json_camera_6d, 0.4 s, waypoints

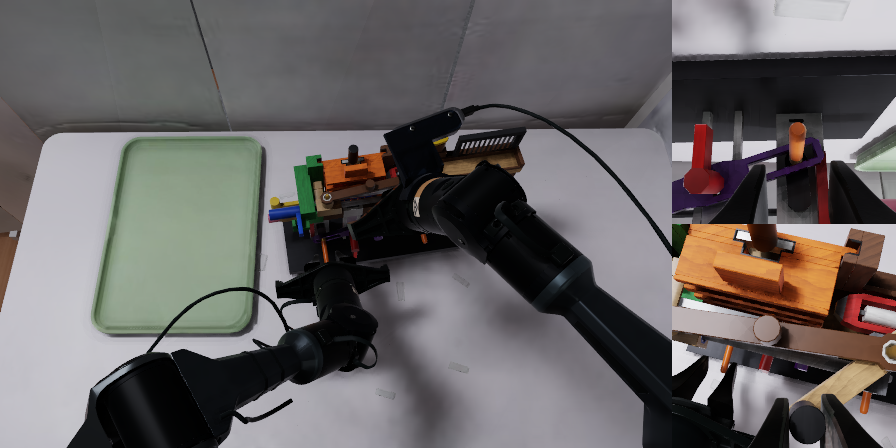R 76 -26 677, -22 -6 97, 91 -37 18, 13. L -12 60 839, -11 -34 93, -99 14 -6, 27. Camera 864, 0 -41 -91
{"right": {"position": [0.076, -0.026, 0.677], "rotation": [-0.346, -0.929, -0.130, 0.913, -0.366, 0.182], "gripper": 0.013}, "left": {"position": [-0.012, 0.060, 0.839], "rotation": [0.106, 0.929, 0.354, -0.988, 0.138, -0.064], "gripper": 0.027}}

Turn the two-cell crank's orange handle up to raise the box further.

{"right": {"position": [0.073, -0.029, 0.680], "rotation": [-0.358, -0.925, -0.127, 0.911, -0.376, 0.170], "gripper": 0.000}, "left": {"position": [-0.013, 0.059, 0.839], "rotation": [0.108, 0.929, 0.355, -0.988, 0.141, -0.068], "gripper": 0.027}}
